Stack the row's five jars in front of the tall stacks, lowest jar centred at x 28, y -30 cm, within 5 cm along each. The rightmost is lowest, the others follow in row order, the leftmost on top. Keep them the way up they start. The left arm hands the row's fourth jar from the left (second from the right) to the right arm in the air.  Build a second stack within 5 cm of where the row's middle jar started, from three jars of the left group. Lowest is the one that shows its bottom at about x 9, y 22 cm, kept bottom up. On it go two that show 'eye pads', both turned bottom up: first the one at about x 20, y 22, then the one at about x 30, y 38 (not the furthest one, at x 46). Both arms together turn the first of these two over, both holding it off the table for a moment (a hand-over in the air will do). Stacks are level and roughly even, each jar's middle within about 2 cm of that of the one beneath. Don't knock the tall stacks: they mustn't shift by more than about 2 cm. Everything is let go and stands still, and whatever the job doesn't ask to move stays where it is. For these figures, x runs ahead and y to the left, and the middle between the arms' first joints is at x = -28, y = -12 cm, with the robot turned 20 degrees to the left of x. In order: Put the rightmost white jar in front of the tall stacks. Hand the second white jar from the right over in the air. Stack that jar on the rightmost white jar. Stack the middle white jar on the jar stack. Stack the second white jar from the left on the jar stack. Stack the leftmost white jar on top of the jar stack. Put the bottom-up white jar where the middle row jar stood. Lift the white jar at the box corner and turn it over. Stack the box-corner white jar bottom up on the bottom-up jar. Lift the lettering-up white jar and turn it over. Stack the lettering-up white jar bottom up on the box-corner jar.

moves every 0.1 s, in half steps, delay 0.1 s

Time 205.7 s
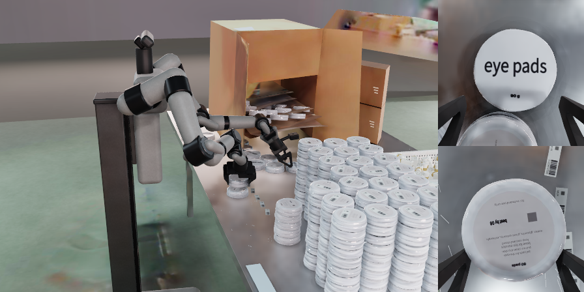C520 R518703697497590542600501506082e482632605 L579709767555583508515500401089e476644744

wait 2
R500504500 L500500498
R500508500 L500498498500496498500
R500512500 L501498496500494498500
R498512500 L501498496500494498500
R497510504 L497502495502492498500
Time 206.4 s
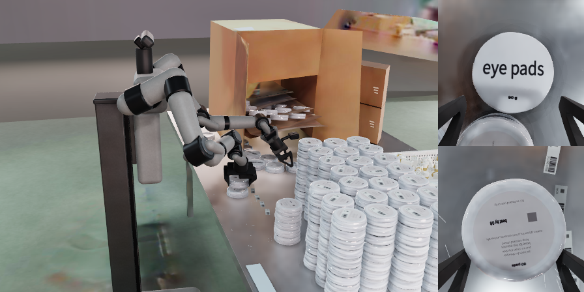C520 R518704697497591542600500506082e482632605 L580708766556582509517499401089e476645743

R495510503 L496502497502492498500
R495512503 L499506496
R498512502 L500506500
R500512502 L502504502500496498500
